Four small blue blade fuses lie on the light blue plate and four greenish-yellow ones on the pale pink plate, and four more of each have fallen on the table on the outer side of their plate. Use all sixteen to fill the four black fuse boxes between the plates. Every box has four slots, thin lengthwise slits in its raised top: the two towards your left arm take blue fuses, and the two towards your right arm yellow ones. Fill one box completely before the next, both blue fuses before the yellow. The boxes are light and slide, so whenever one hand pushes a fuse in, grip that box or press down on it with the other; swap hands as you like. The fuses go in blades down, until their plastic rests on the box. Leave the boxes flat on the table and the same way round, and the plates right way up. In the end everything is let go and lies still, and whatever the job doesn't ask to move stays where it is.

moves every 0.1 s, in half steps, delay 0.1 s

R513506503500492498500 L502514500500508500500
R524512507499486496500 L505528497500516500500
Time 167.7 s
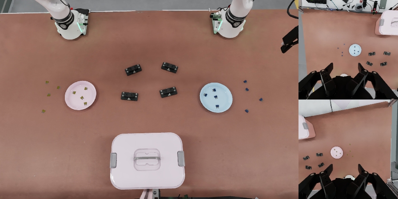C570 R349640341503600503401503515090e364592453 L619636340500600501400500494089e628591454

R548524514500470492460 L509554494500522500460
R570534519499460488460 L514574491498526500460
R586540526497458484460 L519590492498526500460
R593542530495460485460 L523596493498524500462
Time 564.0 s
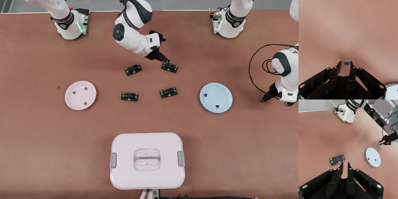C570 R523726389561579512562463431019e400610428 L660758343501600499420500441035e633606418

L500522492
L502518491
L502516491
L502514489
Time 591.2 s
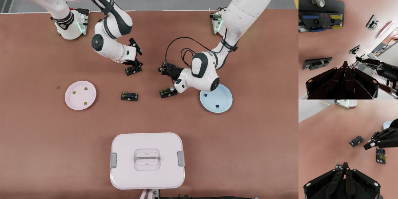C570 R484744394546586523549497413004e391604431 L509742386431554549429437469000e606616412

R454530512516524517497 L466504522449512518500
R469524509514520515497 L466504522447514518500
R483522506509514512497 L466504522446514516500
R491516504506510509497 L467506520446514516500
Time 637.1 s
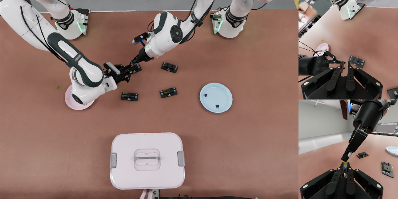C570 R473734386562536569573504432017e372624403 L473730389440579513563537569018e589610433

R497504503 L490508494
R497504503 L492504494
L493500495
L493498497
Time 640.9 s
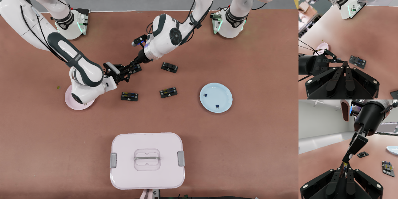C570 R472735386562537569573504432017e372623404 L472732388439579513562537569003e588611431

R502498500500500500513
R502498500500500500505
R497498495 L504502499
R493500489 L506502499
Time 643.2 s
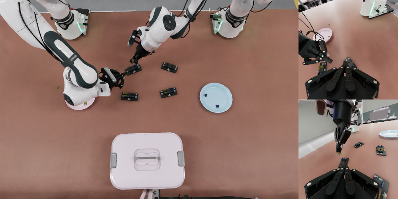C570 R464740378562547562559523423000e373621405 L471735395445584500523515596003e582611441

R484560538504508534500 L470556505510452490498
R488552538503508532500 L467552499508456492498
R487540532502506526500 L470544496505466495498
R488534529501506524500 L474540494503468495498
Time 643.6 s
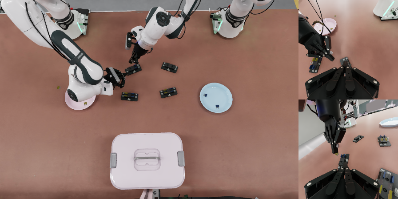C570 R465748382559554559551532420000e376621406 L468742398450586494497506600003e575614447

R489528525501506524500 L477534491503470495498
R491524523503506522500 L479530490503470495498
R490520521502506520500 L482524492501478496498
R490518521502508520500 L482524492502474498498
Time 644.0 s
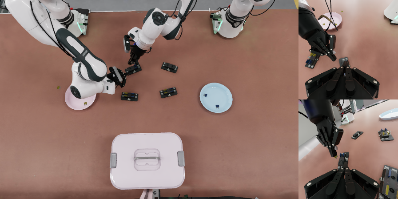C570 R465751384557558558545536419000e378620407 L467745397452587489482502598003e571617450

R492520520501510524500 L484526493503468497498
R492516520502508520500 L486524491502470498498
R492514520502508518500 L486522493499474496498
R492512518502506516500 L484520493499478496498
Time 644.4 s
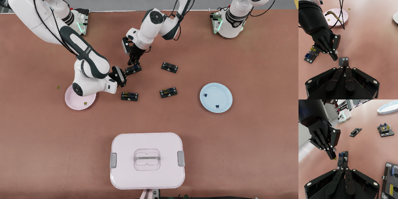C570 R466753385555562556540540417000e379619408 L466746397454588486469499595003e569619453

R489510515501506514500 L486516493497486497498
R489508513502504510500 L488514492497494497498
R489506513502502508500 L488512492
R488504511502502508500 L490510492
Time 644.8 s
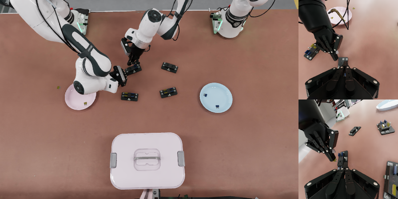C570 R466754385554564555536541416000e380619409 L466748397455588484462498592003e567620457

R490504512501502506500 L490510492
R490504512501500506500 L490510494
R490504512501500506500 L490510494
R490506512501500506500 L490512494
R490506512501500506500 L490512494
R490506512501500506500 L493510495
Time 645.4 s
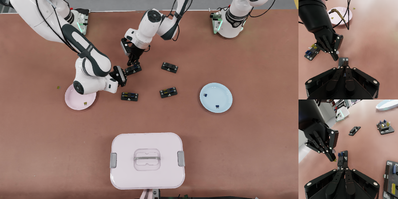C570 R466754385554564555536541416000e380618409 L465748397455588483462498592003e567620456

R490506512501500506500 L493510497
R490506512501500506500 L493508497
R490504512 L493506497
R494502508 L493506497
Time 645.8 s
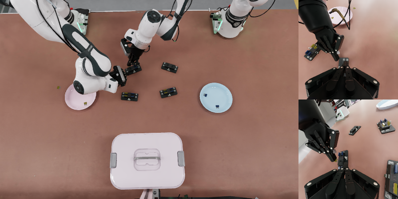C570 R465754386554564555536542417000e381618409 L465748397456588483462498592003e567621456

R495500505 L493506497
R497500503 L494508499
L494508499
L496508499
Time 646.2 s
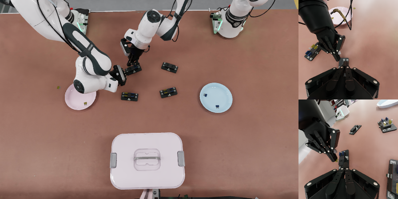C570 R465754387553564555535543417000e381618410 L465748396456588483462499592003e567621456

L496506499
L496506501
L496504501
L496504501
L496504501
L496504501
L496504501
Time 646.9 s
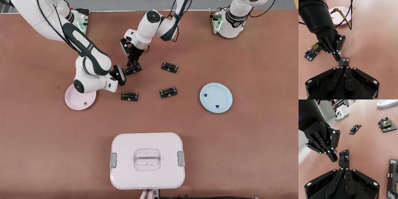C570 R465754387553565555535543417000e381618410 L465748396456588483462499592003e566621456

L496504501
L498504500
hold
hold
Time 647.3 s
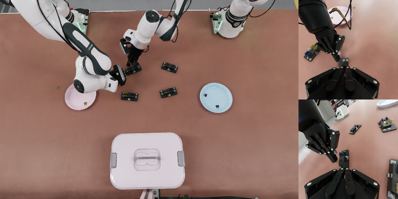C570 R465754387553565555535543417000e381618410 L464749396457588482462500593003e566622457

hold
hold
hold
hold
hold
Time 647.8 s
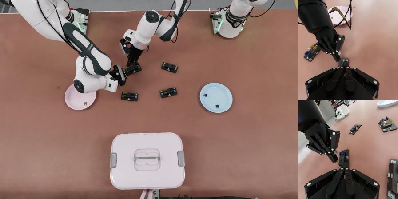C570 R465754387553565555535543417000e381618410 L464749396457588482462500593003e566622457

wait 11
R500506502 L502502500
R501512504 L502504498500498500498
R501516504 L502506498
R503520503 L502508498
R505522503 L502508498
R504524501 L502510500
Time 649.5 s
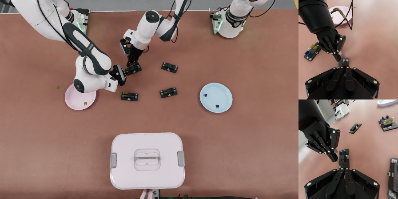C570 R464755387552565555535543416000e381618410 L464749396457588482462500592003e566622457

R506524501 L502512500
R506526501 L502512500
R506524501 L502514500
R506522501 L500512500
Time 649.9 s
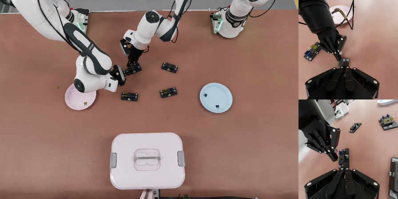C570 R464756387552566555534543416000e381618410 L465749396457589482462500592003e566622457

R506520499 L500512500
R508518498 L498512500
R508514498 L498512500
R507510496 L498512500
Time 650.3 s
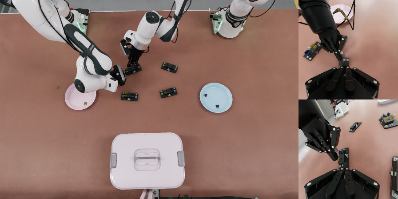C570 R464757388552566555534543416000e381618409 L465750396457589482462500592003e565622457

R507508496 L496510501
R507508496 L496510499
R507508496 L496508499
R507506496 L496508499
R507506496 L494508501
R507506496 L495508503
R507506496 L493508504
R507506494 L493508506
R507506496 L494508501
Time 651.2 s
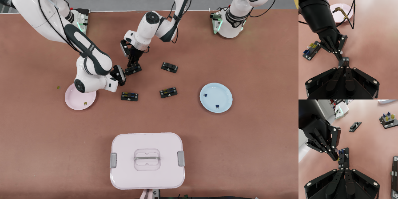C570 R464757388552566555534543416000e381619409 L465751396457589483462499592003e565623456

R507506496 L495508497
R507506496 L497510495
R507506496 L498510492
R507506496 L497512495
R507506496 L497516497
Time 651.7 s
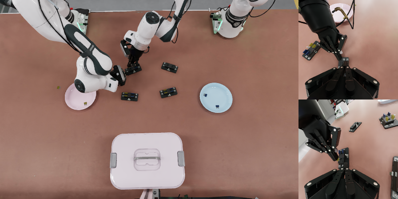C570 R464757388552565555534543416000e381619409 L465751396457589483461499592003e565623456

R505506497 L497516497
R503506497 L497518497
R503506497 L497518497
R502506498 L497518497
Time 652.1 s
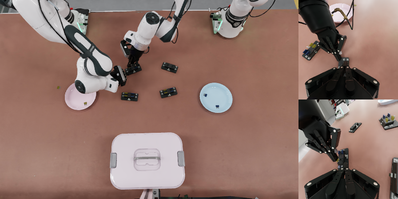C570 R465757387552565555535543417000e381619408 L465751396457589483461499592003e565623456

R500506500 L498518498
R500506500 L498518498
R500506500 L498516498
R500506500 L497510497
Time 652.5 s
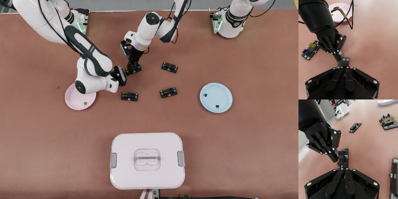C570 R465757387553565555535543417000e381620408 L465752396457589483461499592003e565623455

R498506500 L498506498
R498506500 L498506498
R498506500 L498506498
R498506500 L498506498
R498506500 L498506498
R498506500 L500506498
R498506500 L500506498
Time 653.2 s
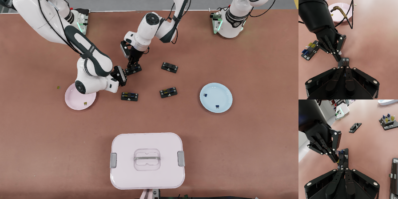C570 R465757387553565555535543417000e381620408 L465752396457589482461499592003e565624455

R498506500 L500506498
R498506500 L500506498
R498506500 L500506498
R498506500 L500498500498502500523
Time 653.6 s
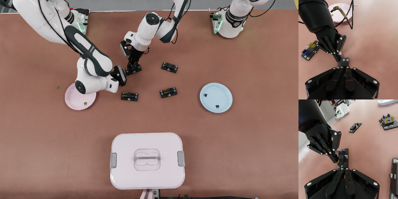C570 R465757387553565555535543417000e381620408 L465752396457588482461499592003e565624455

R498506500 L500492500498502500523
R498506500 L500490500498502500523
R498506500 L500488500500500500510
R500502500 L498480500
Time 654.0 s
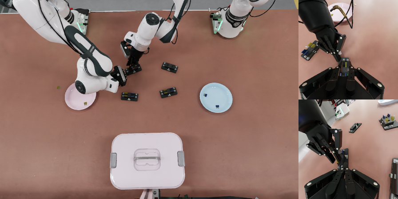C570 R465757387553565555535543417000e381620408 L465753396457588482461500592026e564624455

R500498500 L498474500
R500490500 L502464502
R500482500 L507454505
R490470502 L515442511
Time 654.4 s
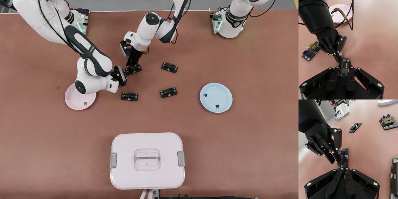C570 R465757387553565555535543417000e381620408 L464752395456588481461501592025e565623456

R482458504 L520428516
R471444507 L522434518502508500500
R461432509 L527444519502514498500
R456422506 L529454518499526496493
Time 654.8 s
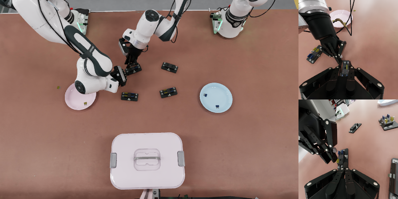C570 R465756387553564556536543417000e381619409 L463745395455587481463502593025e567621456

R452420507 L529460518497538497493
R438418506494502512535 L528454514496546499494
R423418505490504521535 L527448512494550499500
R404424503489508525534 L527442510494546499500
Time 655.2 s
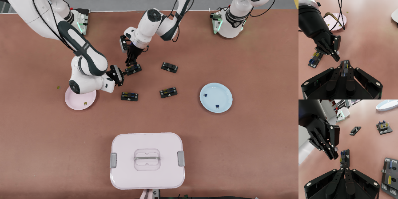C570 R460749384553566554535541416015e379614413 L464742395452587486482506598018e570618452

R390426502488510529520 L527442512494544499500
R389434506490510527507 L526448517494538499500
R383444508492510526500 L526454517494536501500
R381452508491510525500 L528458516494534501500
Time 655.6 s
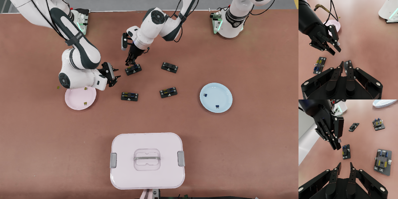C570 R448743380547574548529539412035e377607421 L464737393449586491501511599018e575615446

R381458508491512525500 L530458514494534501500
R379462507491512525500 L531458511494534501500
R379464507491514525500 L533456509494536501500
R380466506491514523500 L533458509495534503500
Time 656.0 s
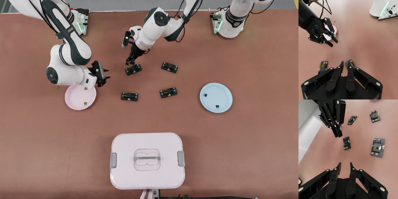C570 R436741378542579544524537410035e374602427 L465734392447585495515515598018e578613443

R382470506489514523500 L533460509493534504500
R382474504487514523500 L533462509493534506500
R384476503487514523500 L533464509493532506500
R384480505487514523500 L531466511493532506500
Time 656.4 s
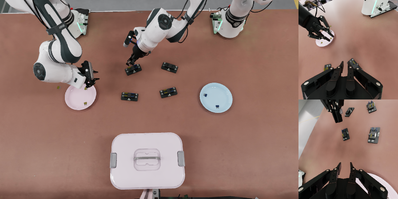C570 R421740375536585539518534408035e372599432 L467731390445584499530521593018e582611439

R384482505487516523500 L529468512493532506500
R384482505487516523500 L529470512493532506500
R385484507486516522500 L528472514494532508500
R387486507486516522500 L526474515494532508500
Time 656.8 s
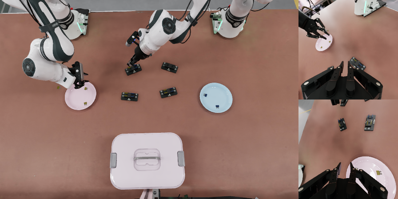C570 R406741371530590532511530405035e370597436 L469730388443582503544526586018e585611436

R387488507486516522500 L524476517494532508500
R389492508486516522500 L520476518492532508500
R389494508486516520500 L517476519492532510500
R392494510486516520500 L515478521492532510500
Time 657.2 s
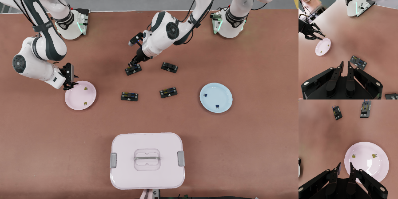C570 R389744368523594525505524403035e368596438 L471729387441581508557533575018e588610433

R394498510484518520500 L513478522495522507500
R394502510484518520500 L511480520499514504500
R400502510486518520500 L509482521501506504500
R411506514485516518500 L507482523
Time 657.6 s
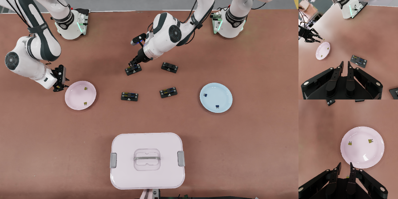C570 R374747366516597517498517401035e366596438 L471728387440579511562537569018e589610431

R425510513485516518500 L509482523
R438512514487516515500 L511484520
R453508517490514512500 L510484518
R463510517490514512500 L512484518
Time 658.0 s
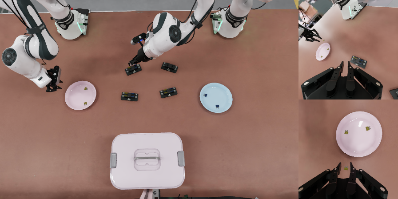C570 R365750365510599510494510401035e364597438 L471728387440579511562537569018e589610431

R469512515490514512500 L510484518
R475514516490514510500 L510484518
R477512517492514510500 L510484518
R479512517492514508500 L510484518
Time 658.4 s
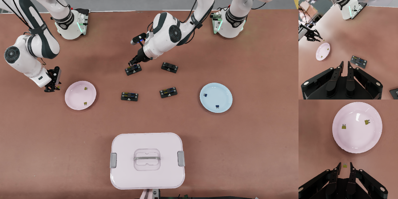C570 R362753364506600506491506401035e364597437 L471728387440579511562537569018e589610431

R483504516494512508500 L510484518
R487504515494512508500 L512486516
R489506517494512508500 L513488513
R493504516493512506500 L512490510
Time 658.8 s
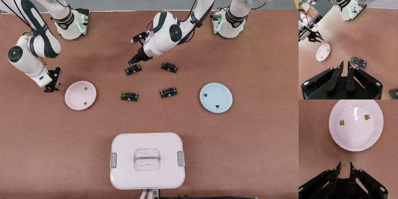C570 R360755364502600502489502401035e363598435 L471727389439578512562538569018e590610432

R496500519495512505500 L510494506
R496496519497510503500 L507498505
R496492517498510502500 L507498505
R494490518498508502500 L505498505
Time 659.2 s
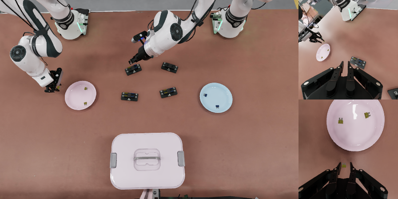C570 R360756364501600501488501401035e364598434 L472726389439578512562538569018e591609432

R494490518498508502500 L505498505
R494490518498508502500 L505498503
R496490517498510500500 L505498503
R496490517498510500500 L505498503
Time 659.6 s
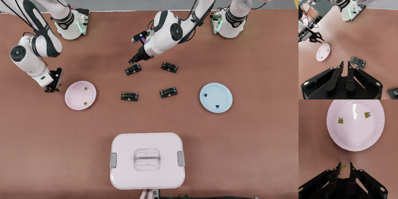C570 R360757364501600501487501401035e364598434 L472726389439579512562537569018e591609432

R497490515498508500500 L505498503
R497488513498506500500 L505498503
R497488513498506500500 L505498503
R497488513498506500500 L505498503
